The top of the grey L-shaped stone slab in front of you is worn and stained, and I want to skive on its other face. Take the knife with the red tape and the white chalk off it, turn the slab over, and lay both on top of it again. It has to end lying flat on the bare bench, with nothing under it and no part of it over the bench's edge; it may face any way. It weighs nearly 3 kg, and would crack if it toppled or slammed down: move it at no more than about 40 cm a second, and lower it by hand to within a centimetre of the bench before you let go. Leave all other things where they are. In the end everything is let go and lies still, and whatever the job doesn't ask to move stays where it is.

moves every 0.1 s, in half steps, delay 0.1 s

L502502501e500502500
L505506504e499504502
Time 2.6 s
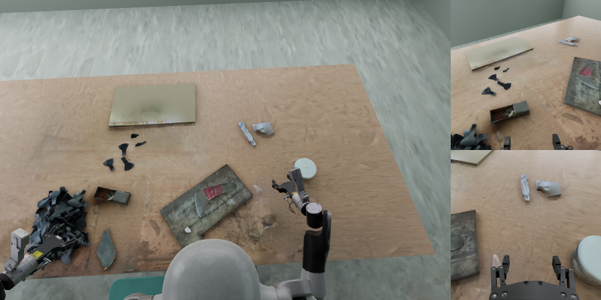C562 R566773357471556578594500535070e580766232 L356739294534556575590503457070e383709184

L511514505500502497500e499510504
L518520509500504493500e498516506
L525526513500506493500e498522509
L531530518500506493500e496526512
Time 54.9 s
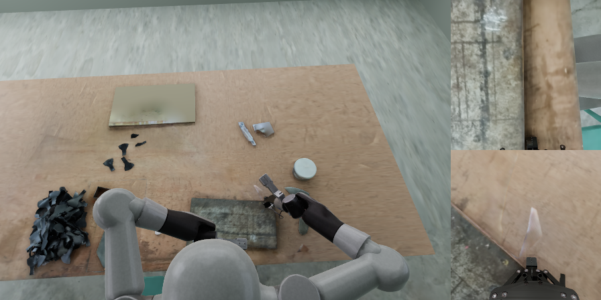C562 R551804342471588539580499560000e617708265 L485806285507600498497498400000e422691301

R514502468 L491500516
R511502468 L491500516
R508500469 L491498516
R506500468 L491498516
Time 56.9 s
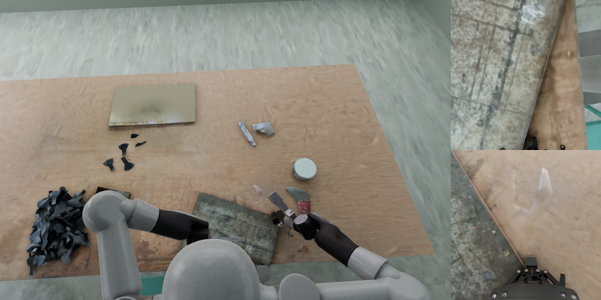C562 R559805323470586541579499561000e622702247 L479806286507600498497498400000e415690299

R493500485 L498498516
R493500485 L498500513
R493500485 L498500509
R493500485 L500500507
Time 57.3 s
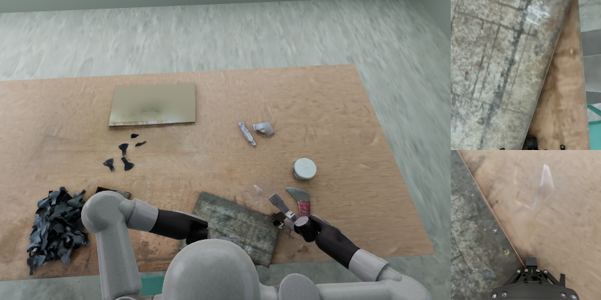C562 R560805322470586541579499561000e622701246 L478806287507600499497499400000e415690299

R493498485 L500498507
R493498485 L498498509
R494500488 L500500507
R493500492 L501500506
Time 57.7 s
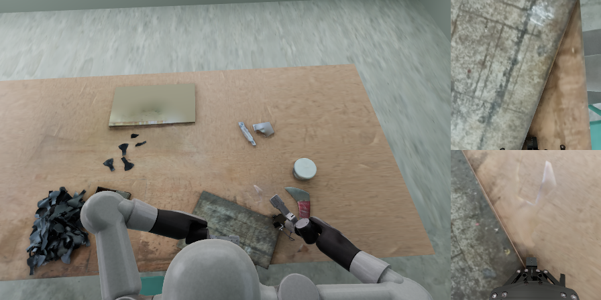C562 R560805320470586541579499561000e622701244 L478806288507600499497499400000e414690299

R493500492 L502500504
R492498494 L502500504
R492498494
R492498494
R491498496
R491498496
R491500496
R492500497
R492498497
R491498496
R491500496
R492500497
R495498486 L499500504
R497498478500498503500 L498500509
R497500470 L497498510
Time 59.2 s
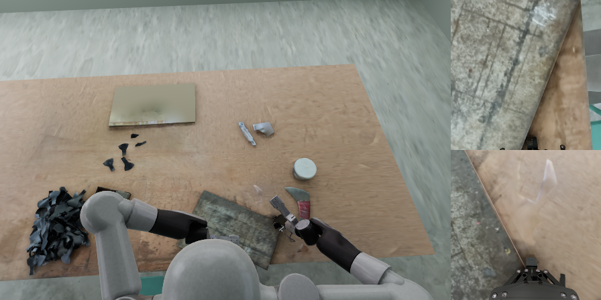C562 R560805318469586541579499561000e623700243 L478806288507600499497499400000e414690299

R497500470 L496498512
R497500470500498503500 L497500510
R497498473 L497500510
R498500472 L496500509
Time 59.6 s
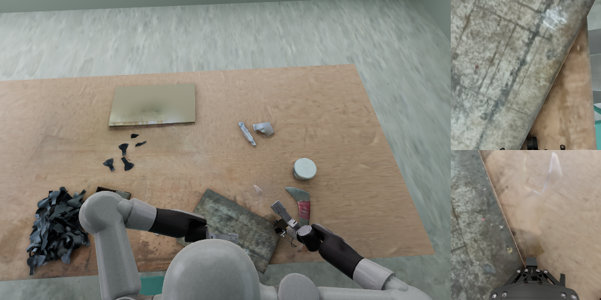C562 R561805313469586541579499562000e623698239 L477806290507600499497500400000e414689298

R497498473 L496500509e490508497
R497498473500498503500 L497500508e490510497
R496498475 L498500506
R495498484
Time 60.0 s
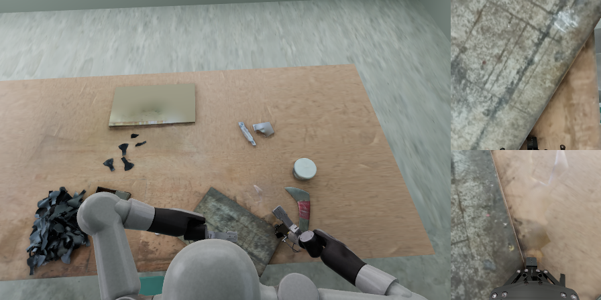C562 R562805308468585541578499562000e623697235 L476806292507600500497500400000e412690298

R495498494
R500492507 L499492494
R504488515 L495484489
R506478522507496500500 L495478489
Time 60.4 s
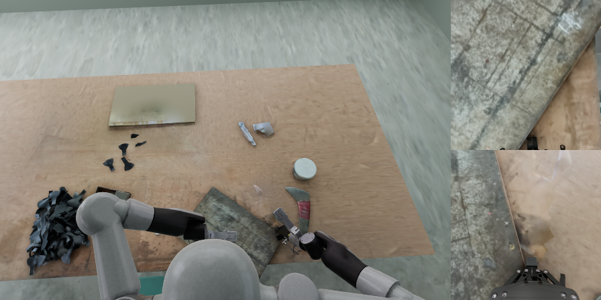C562 R562805306467586540578501563000e623696234 L476805292507600500498501400000e412689297

R507472525516492499500 L497476490
R508468523520490497500 L494478488496500502540
R507468518520488497500 L492480487496502499540
R509468514522486497540 L485484489495502496535
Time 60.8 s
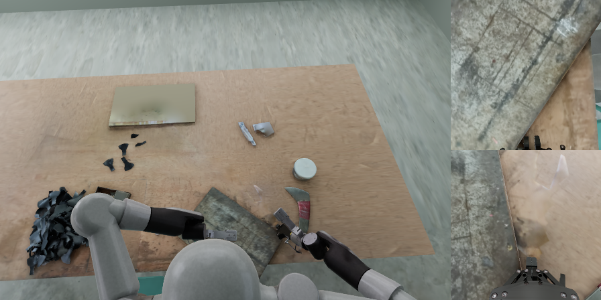C562 R562801308465583544573495568000e622694231 L475800293508600502498502400019e409686296

R512468514526482495540 L480488493495500496516
R511470508528482493540 L476490492497498498505
R512472507526482495522 L477488491497500498500
R512472507526482495509e494474488 L478488489495500496500
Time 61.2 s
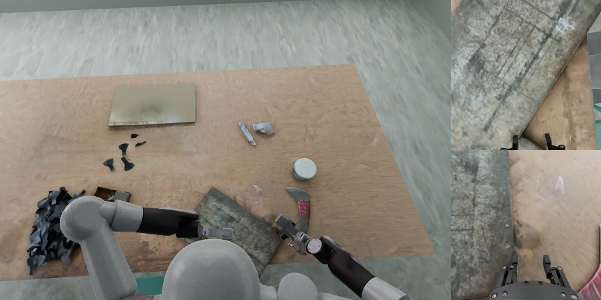C562 R563795309461576553563480575044e621691226 L473797294511599502497502400044e404683293

R517472507526482495500e494474491 L479488492495500496500e459502478
R516474505525480493500 L477488491495500496500e456508475
R517472507526480492500 L481490489495498494500
R513480509518490496500 L489494487
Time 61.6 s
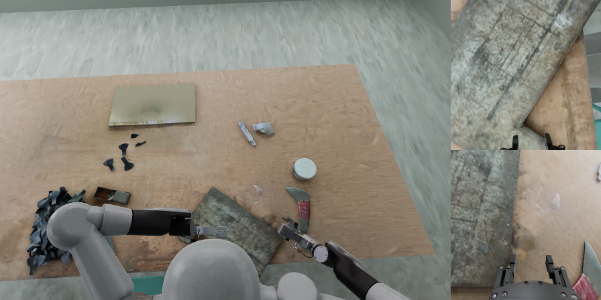C562 R565790309455567559550464579049e620687223 L469795296515599501497502400044e398682289

R510492507506500499500 L492500487
R504494508 L497502483
R503492510 L497502483
R503492510 L497502483
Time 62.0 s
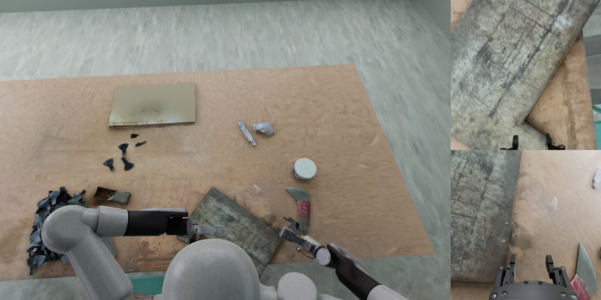C562 R566790308455566560548461579049e620686222 L468794296516599502498502400044e395681287

R503492510 L496502485
R501494508 L495502489
R501496506 L498502493
R502498504 L498500496
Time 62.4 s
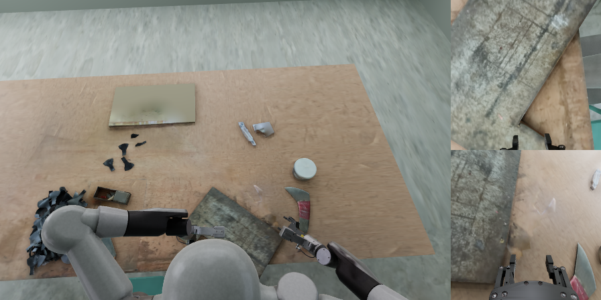C562 R566789309454565561548460578049e620686222 L468794294516599500498500400044e395681287

L500500497
hold
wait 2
L499500504e497500498
L495496516500496493500e482502487
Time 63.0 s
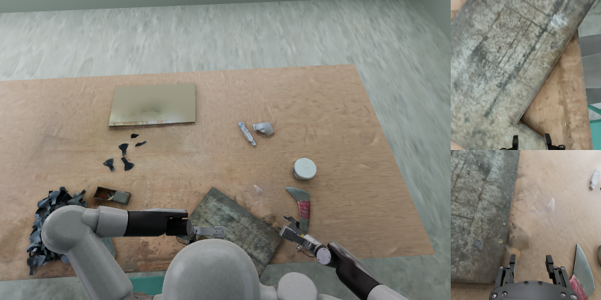C562 R566789309455565561548460578049e620686222 L467794294516599499498500400044e394682287

L488490536502492487500e458506469
L474484553503488482500e439512451
L458480561504486478500e430516434
L439478562505484479500e424520417
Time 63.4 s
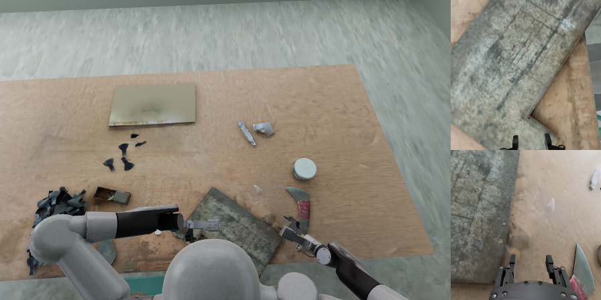C562 R566789309455565561548460578049e620686222 L465793299524597500501500400044e388683282

L417482556506486482500e425524406
L400486541505488484500e431528395
L383492524503488490500e441532387
L378500505502490494500e452534386
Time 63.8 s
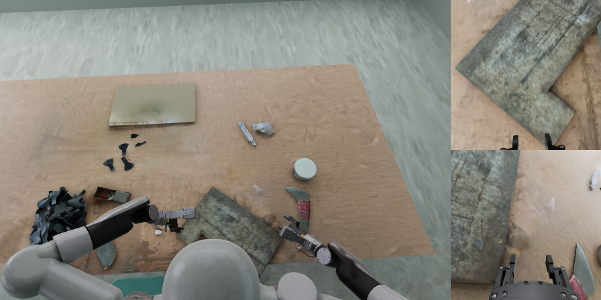C562 R566789309455565561548460578049e620686222 L446789310537593506509503400044e372688260

L379508489500492497500e466534391
L386512473497492500500e476532401
L403514466497494500500e485526415
L428512470497496500500e493520435
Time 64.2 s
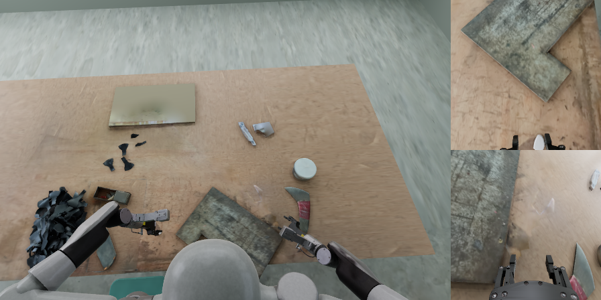C562 R566789309455565561548460578049e620686222 L423791306538592506513501401044e365695240

L457508481e497512463
L483504493e499504484
L496500499
hold
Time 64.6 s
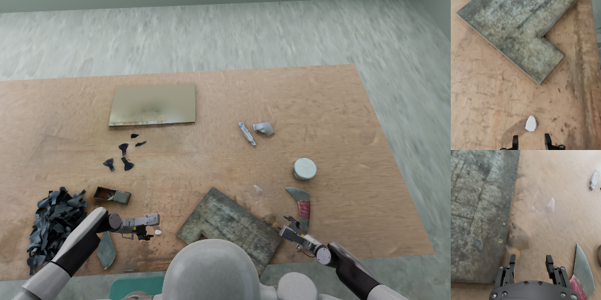C562 R566789309455565561548460578049e620686222 L415792302537593505514500401044e365697232

hold
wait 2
R499500502e500500503
R496500502504496498500e501498506
R494502501505492496500e502498514
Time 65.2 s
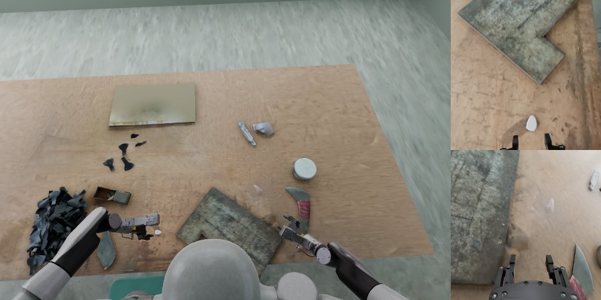C562 R566789310454564561547459578049e620686223 L415792302537593506514500401044e365697232

R492504504505488494500e503498520
R485504507508486493500e504498528
R478504506509482494500e505500534
R470508503509478494500e504504538
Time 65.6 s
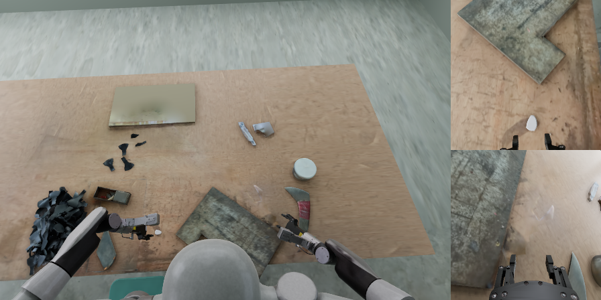C562 R564788312451563561538452579049e621686227 L415792302537593506514500401044e365697232

R464506506514478495500e505508541
R453506503514476498500e505514544
R444508499514474501500e504520545
R435506494516472505500e504526545
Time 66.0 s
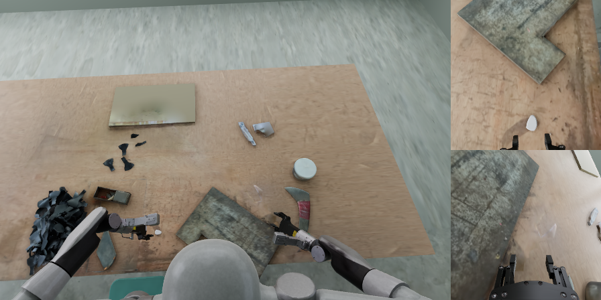C562 R555788314443557559522442578049e622688235 L415792302537593506514500401044e365697232

R428506487516472509500e504534542
R427504481516474512500e502540534
R425502477517476515500e502546528
R425496474517478517500e500550520
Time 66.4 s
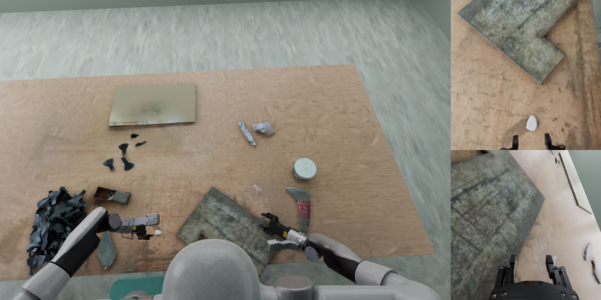C562 R541788312428545553511432572049e622695243 L415792302537593506514500401044e365697232

R430492471517482520500e499554512
R438488469516486522500e499554502
R449488465516488522500e497556488
R462490460513492522500e496556472
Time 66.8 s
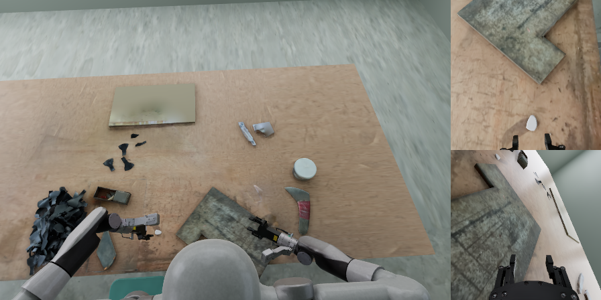C562 R527784308416526548512423562049e622706245 L415792302537593506514500401044e365697232

R477496453511496523500e495554459
R490500453510500520500e493546452
R504500458511504515500e492536447
R515500459508506513500e492526440
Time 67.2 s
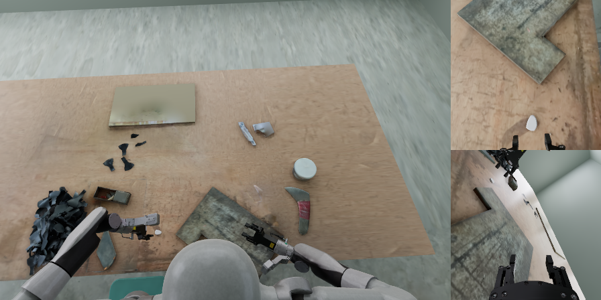C562 R522781300412507547522418553049e621716237 L415792302537593506514500401044e365697232

R528506456506508509500e490518436
R536510454505510506500e490508433
R545514451503510502500e488500432
R551516451501508498500e488490432
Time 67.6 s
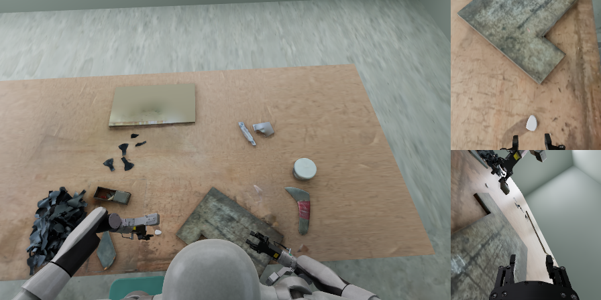C562 R528781291414498551530416546049e619719225 L415792302537593506514500401044e365697232

R553518447500508497500e487484436
R556518447499508494500e487478441
R556516447499508492500e486472445
R555514449497506490500e487468451
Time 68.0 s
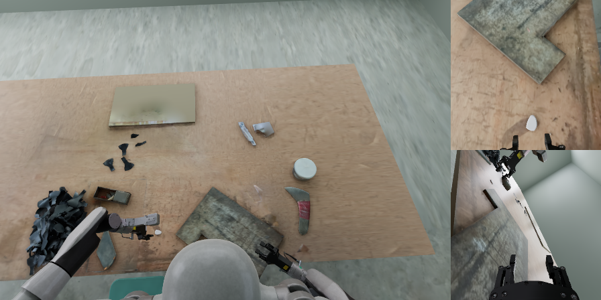C562 R538783281416499555529414543049e616716212 L415792302537593506514500401044e365697232

R549514449494506491500e488468459
R545512456494504491500e489470465
R540508460496502492500e490472473
R532504469498502493500e493476480
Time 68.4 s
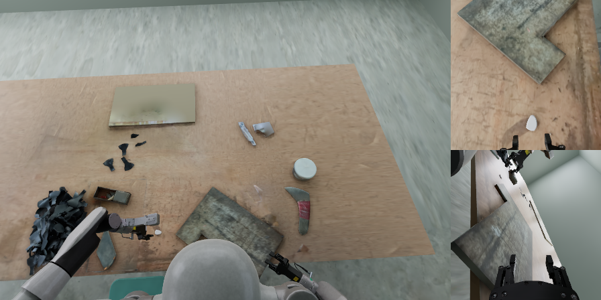C562 R548785272418505557525414544049e614710204 L415792302537593506514500401044e365697232

R523504475496502495500e493482485
R513502485e495488489
R506502492e498494496
hold
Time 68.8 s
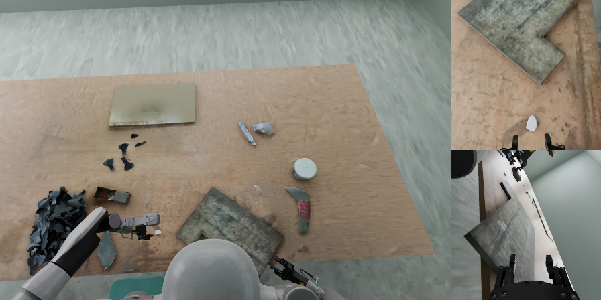C562 R552786268418508557523414545049e613707202 L415792302537593506514500401044e365697232

hold
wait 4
R490512483512498491500
R480524466523498482500
R477528463526500482500e462528450
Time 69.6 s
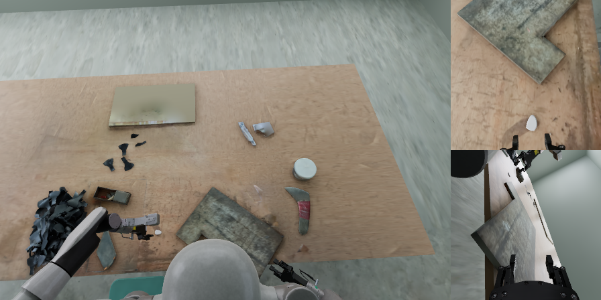C562 R550788265418509557517410540049e611708200 L415792302537593506514500401044e365697232

R479528465527500483500e460532453
R481534471529500484500
R478542472529500484500
R479548482529500484500
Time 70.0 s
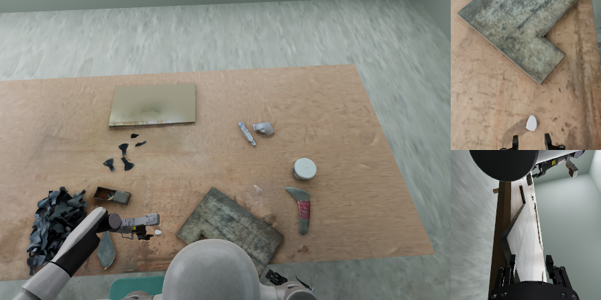C562 R546795256418509557504402520049e605715192 L415792302537593506514500401044e365697232

R478552486529500487500
R472536504521500495500
R464524518512502501500
R462510529509500504500
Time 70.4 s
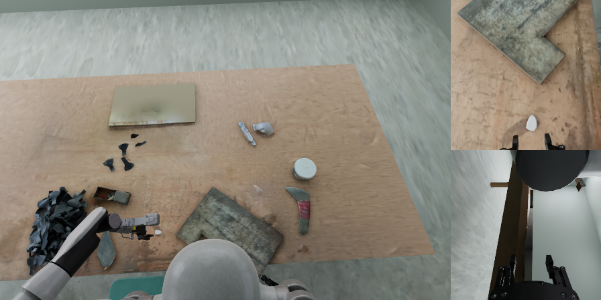C562 R541803254418505557497400504049e599725190 L415792302537593506514500401044e365697232

R460506530505500506500
R473502523
R485500514e505508511
R488500509e509504512
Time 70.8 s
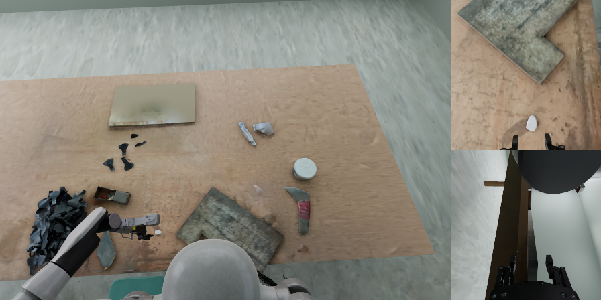C562 R534805258418501558500400500049e597731191 L415792302537593506514500401044e365697232

R488500509
R491498508502500501460
R495498506502500501460
R499498504500502500462
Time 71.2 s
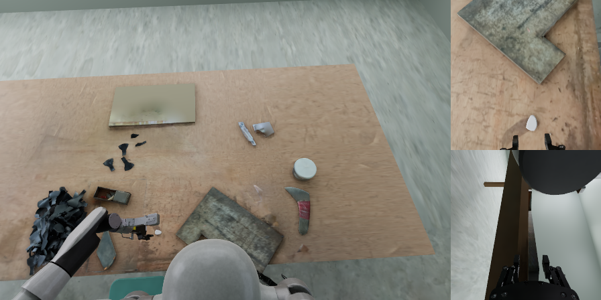C562 R533805259418500557500400500028e597731192 L415792302537593506514500401044e365697232

R500498503500502500481
R500502503500500500487
R500502503500500500487
R500502503500500500487
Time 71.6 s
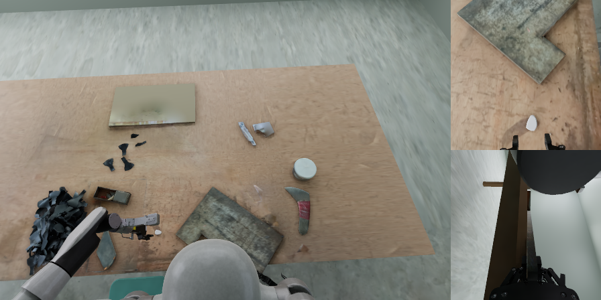C562 R533804260418500557500400500014e598731192 L415792302537593506514500401044e365697232

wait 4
R500490503494500501490
R500476503489500505490
R500460503486500509490
R500448503485500514490
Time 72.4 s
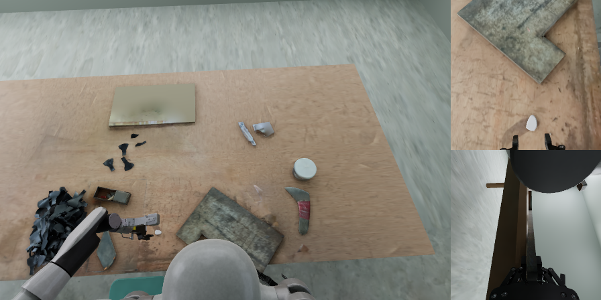C562 R533803260418503557501400506015e599729192 L415792302537593506514500401044e365697232

R499462502493500510490
R494476501500500507490
R495484504
R495484504
